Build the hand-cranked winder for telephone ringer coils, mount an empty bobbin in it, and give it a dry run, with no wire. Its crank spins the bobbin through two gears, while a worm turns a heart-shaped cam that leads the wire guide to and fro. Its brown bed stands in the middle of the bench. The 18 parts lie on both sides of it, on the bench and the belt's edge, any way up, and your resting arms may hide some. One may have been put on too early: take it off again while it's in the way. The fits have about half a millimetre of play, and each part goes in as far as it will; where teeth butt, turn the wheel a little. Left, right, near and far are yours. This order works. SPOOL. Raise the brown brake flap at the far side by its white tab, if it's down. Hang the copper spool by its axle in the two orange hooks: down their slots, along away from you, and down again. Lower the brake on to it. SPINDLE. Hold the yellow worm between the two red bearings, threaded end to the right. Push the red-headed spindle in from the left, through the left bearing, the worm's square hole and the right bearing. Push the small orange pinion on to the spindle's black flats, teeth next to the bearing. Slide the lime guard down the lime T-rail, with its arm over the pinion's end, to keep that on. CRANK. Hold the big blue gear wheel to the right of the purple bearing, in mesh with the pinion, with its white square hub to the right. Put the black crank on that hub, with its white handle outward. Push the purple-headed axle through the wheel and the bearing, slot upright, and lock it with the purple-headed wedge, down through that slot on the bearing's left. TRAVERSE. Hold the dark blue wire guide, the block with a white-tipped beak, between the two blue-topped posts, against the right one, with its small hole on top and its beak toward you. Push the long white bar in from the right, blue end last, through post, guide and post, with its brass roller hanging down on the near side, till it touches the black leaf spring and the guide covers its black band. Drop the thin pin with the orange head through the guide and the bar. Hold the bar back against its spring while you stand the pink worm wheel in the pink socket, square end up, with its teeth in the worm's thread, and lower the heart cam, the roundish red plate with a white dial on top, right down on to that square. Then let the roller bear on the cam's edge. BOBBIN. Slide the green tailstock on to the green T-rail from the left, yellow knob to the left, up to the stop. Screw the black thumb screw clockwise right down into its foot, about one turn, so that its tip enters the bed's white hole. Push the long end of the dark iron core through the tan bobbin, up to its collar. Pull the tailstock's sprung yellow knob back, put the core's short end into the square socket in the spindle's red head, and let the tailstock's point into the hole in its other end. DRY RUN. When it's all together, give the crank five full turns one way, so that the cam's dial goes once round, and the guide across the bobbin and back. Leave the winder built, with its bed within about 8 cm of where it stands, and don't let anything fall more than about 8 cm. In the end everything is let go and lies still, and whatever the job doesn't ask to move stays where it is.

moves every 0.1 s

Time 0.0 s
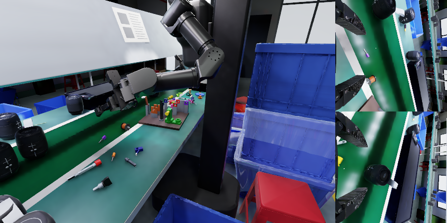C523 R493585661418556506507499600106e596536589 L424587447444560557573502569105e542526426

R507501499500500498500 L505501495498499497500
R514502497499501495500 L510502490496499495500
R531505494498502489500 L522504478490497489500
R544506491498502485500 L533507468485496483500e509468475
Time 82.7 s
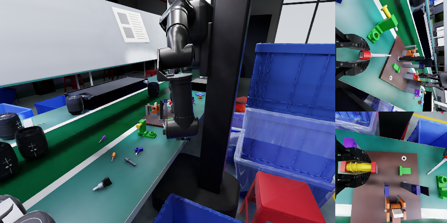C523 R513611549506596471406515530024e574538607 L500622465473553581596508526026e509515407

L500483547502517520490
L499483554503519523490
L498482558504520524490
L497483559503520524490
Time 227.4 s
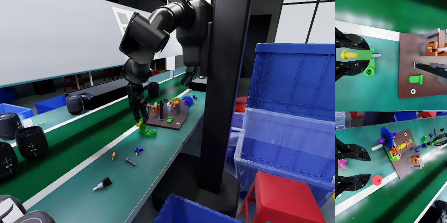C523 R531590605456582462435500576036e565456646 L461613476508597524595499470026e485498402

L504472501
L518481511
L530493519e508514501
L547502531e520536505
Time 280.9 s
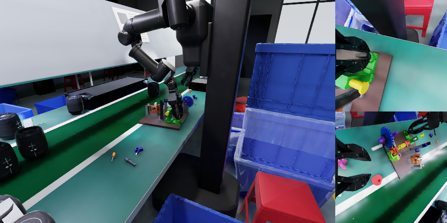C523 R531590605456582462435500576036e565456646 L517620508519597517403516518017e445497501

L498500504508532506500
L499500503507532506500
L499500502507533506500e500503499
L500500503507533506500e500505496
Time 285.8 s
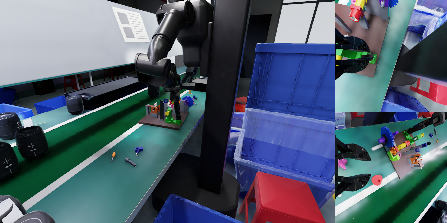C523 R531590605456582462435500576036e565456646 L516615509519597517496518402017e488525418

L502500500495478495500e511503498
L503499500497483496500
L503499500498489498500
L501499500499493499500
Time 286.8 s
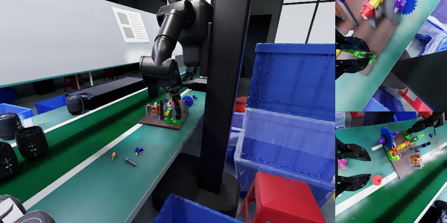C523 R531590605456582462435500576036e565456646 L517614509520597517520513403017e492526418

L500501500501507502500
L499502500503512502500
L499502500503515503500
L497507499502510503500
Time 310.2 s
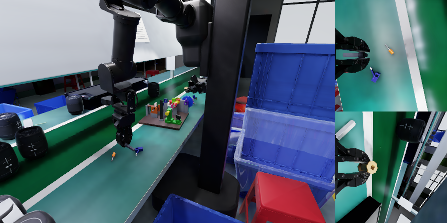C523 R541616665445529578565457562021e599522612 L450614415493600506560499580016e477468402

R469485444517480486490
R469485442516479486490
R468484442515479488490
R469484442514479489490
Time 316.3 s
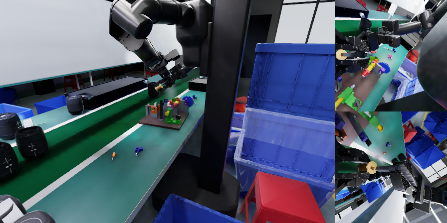C523 R481575529451514414445418518021e570525626 L503561530537557573541561432016e471488406

L503502501
L502501500
L502500500
L502500500
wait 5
L500500500501501499490
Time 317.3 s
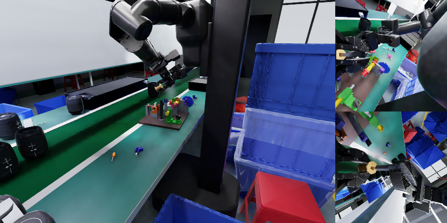C523 R481575529451514414445418518021e570525626 L504562530538557573541561432016e471489406

L501501500502501498490
L497502501503501499490
L497502501504502498490
L495503501
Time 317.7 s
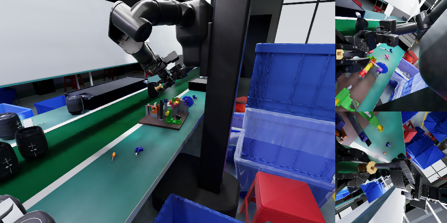C523 R481575529451514414445418518021e570525626 L504563530541553574541562433016e471490407

L492503501
L494500502
L497499502
L498498501
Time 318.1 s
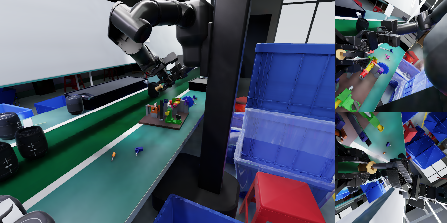C523 R481575529451514414445418518021e570525626 L503563531541553574541562433016e471491407

L498499501
L499499501
L498499501
L499499501
hold
L497501500
L494502500
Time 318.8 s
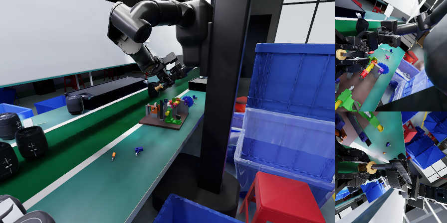C523 R481575529451514414445418518021e570525626 L502563531541553575541562433016e470491407

L493503501
L494503501
L496503500
L497502500
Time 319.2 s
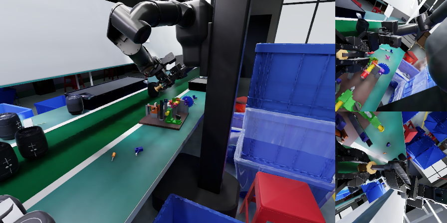C523 R481576529450515414445418518021e570525626 L501564531542552575541563434016e470491408

L497502500
L497502499
L497502499
L497502500
L497502500
L497502500
L498502500
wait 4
L499501499499499501490
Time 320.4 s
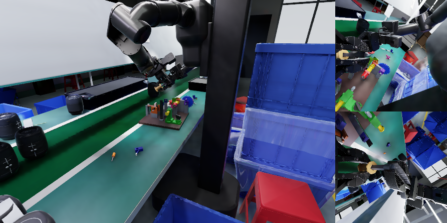C523 R481576529451515414445418518021e570525626 L500564531541553575541562433016e470491408

hold
L501499500503497500490
R499502502 L503497501507495499490
R500502501 L503498500506496498490
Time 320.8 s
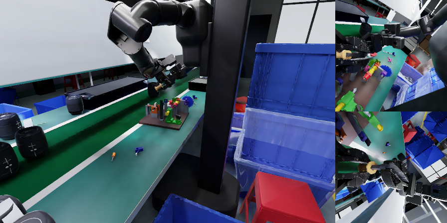C523 R481575529451514414445418518021e570525626 L499565531536549579544566439016e471491407

R500502501 L503498501505498498490
R500502501 L504498501502500498490
R500502501 L504499502499502498490
L504499501495505500490
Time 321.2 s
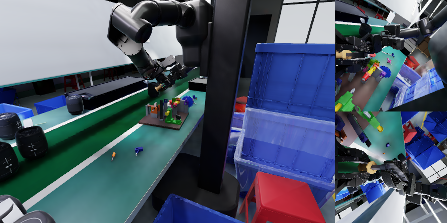C523 R482576529451515414445418518021e570525626 L499565531538549579544565438016e471491407

L504499501494507501490
R498499501 L504498501493507501490
R498499501 L504498500493506501490
L503497499494504501490
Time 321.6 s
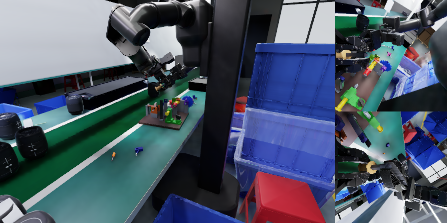C523 R482576529451514414445418518021e570525626 L500566531543557570537559428016e469493409

L503497499496503501490
L503497499499500501490
L502497499502498500490
R501502500 L503498499505496499490
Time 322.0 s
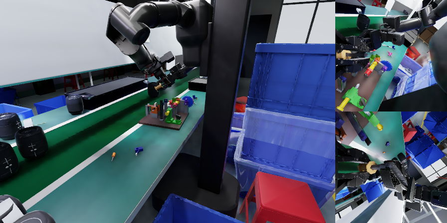C523 R481574529451514414446418518021e570525626 L499565531541558570537560429016e469492408

R502503500 L504499499507495498490
R502503500 L505499499504497498490
R502502500 L505500499
L504499500
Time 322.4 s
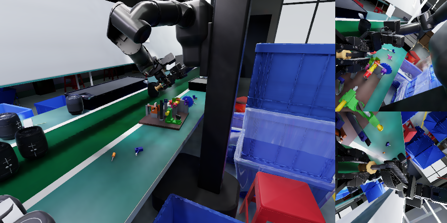C523 R481575529451514414445418518021e570525626 L499565531539554575541563433016e470491408

L504499500
L503499500
L503499500
L503499500
L503499500
L502499500
L502499500
L502499500
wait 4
L497502500
L493504500
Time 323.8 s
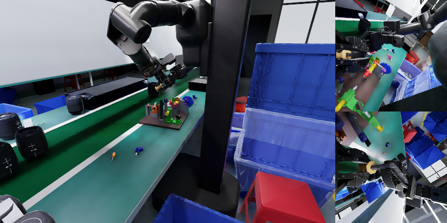C523 R482575529451514414445418518021e570525626 L500565531540553575541562433016e470492408

L485509500
L478514500
R500498499 L476515500
R501496497 L475516499498498502490
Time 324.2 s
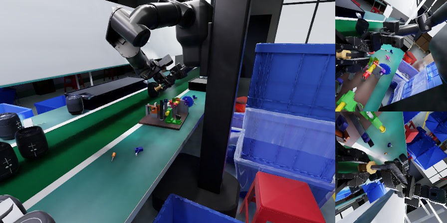C523 R481577530450516415445418517021e570525626 L498566531544550575541563434016e469494409

R503496496 L475515498498498503490
R503495496 L475515498497497504490
R504495495 L476515497497497504490
R504495495 L478514497497497504490
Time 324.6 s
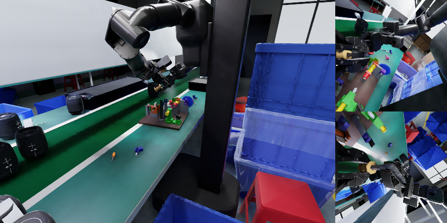C523 R480577530450516415445418517021e570525626 L497567532545549575541563434016e469495410

R504495495 L478514497496496504490
R504495495 L479513497496496504490
R504495495 L480513497496497504490
R504495495 L480513497497497504490
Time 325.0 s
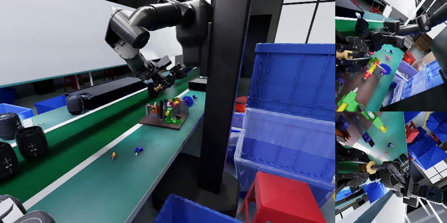C523 R480577530450516415445418517021e570525626 L497567532545549575541563434016e469495410

R504495495 L480512497497497504490
R504496495 L482512497497497503490
R504496496 L482511497497497503490
R503496496 L483510498497497503490
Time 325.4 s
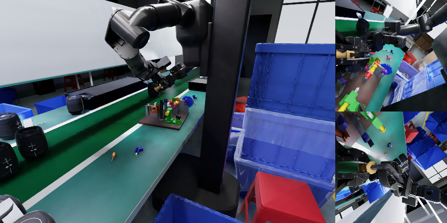C523 R481576530450516415445418517021e570525626 L496568531544550575541563434016e469495410

R502497497 L484510498497497503490
R501498498 L484510498497497503490
R500498498 L485509498498497503490
L485508498498498503490
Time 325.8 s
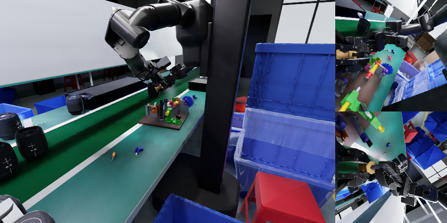C523 R481576529451515414445418517021e570525626 L495568531543550575541563434016e469495410

L486508499498498503490
L486508499498498503490
L487508499498498503490
L487508499498498502490
L487508499498498502490
L487508499498498503490
L488507499498498503490
L488507499498498502490
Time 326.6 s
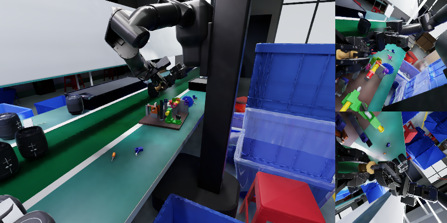C523 R481576529451515414445418517021e570525626 L495568531543551575541563434016e469495410

L488507499498498502490
L488507499498498503490
L488507499498498503490
L488507499498498502490
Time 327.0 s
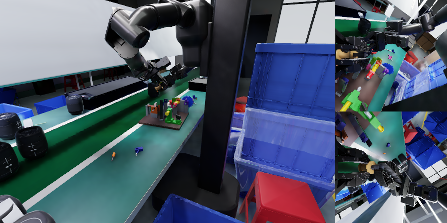C523 R481576529451515414445418517021e570525626 L495568531543551575541563434016e469495410

L488507499499498502490
L488507499499498502490
L488507499498498502490
L488507499498498502490
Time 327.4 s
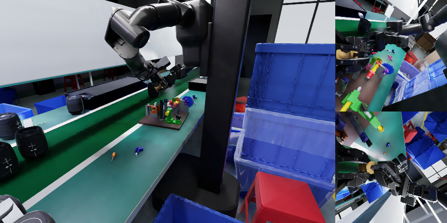C523 R481576529451515414445418518021e570525626 L494568531543551575541563434016e469495410

L488507499498498503490
L491505499499499502490
L494503499
L496502499
L498501499499499501490
L497502500
R499502502 L496503500
